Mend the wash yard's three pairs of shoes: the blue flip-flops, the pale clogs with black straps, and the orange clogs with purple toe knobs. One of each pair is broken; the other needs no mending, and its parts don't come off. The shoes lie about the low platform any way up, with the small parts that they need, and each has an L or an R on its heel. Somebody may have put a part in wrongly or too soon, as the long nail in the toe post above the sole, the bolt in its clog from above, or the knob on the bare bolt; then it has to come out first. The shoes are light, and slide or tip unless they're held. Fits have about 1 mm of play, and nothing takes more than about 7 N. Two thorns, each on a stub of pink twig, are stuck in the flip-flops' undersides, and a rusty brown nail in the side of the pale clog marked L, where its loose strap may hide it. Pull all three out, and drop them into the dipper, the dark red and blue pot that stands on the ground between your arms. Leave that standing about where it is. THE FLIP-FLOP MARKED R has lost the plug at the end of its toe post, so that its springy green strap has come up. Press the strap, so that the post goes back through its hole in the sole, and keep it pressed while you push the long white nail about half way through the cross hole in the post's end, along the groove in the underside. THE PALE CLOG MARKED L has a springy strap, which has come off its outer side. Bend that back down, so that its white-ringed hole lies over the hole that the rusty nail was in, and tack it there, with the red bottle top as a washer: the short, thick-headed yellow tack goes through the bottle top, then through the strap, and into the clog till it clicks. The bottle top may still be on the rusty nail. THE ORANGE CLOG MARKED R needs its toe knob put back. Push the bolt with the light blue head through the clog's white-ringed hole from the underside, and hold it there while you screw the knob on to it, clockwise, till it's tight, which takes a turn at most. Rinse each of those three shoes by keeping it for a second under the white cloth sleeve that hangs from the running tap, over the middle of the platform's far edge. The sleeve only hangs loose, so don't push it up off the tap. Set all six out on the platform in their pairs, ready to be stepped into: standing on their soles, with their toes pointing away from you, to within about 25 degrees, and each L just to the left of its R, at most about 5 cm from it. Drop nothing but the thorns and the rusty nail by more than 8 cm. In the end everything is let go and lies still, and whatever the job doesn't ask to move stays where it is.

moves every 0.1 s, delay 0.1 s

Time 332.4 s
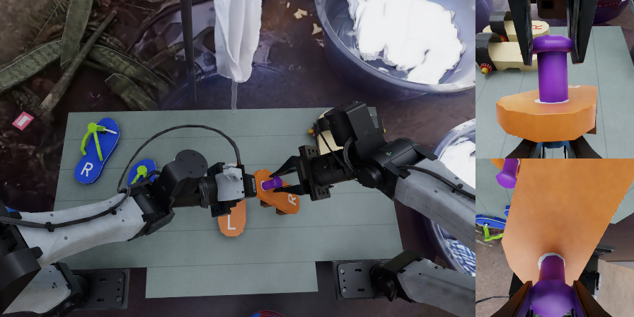C572 R518652285425566491520510403028 L511661285588545516514506401017

hold
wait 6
R500500500500500500521
R500500500500500500521
R500500500500500500517
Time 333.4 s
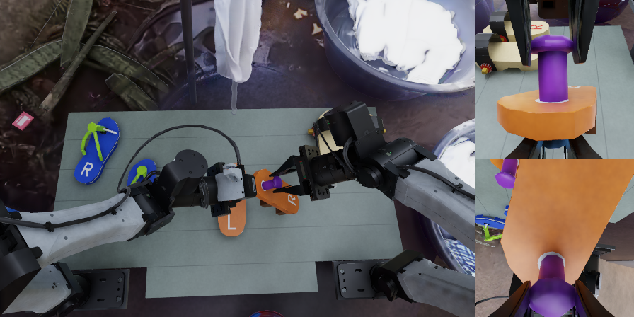C572 R517652284424565490521510403047 L511661285588545516514506401017

R502501503
R502502503
R502502503
R502502503518487501500
R502502503536472503500
